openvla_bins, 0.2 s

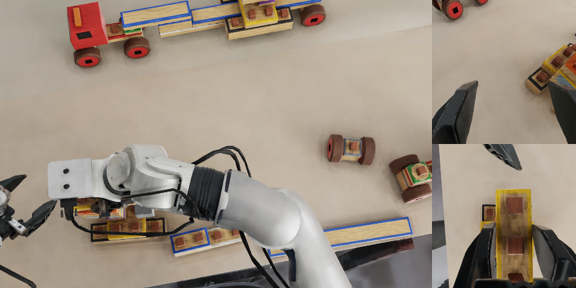R -179 79 787, -48 31 82, -12 -95 29, 31. L -285 75 827, 49 -51 70, 82 55 -18, 62. Camera 929, 0 -32 -95

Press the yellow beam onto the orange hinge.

128 129 128 127 128 128 0 128 128 128 128 128 128 195
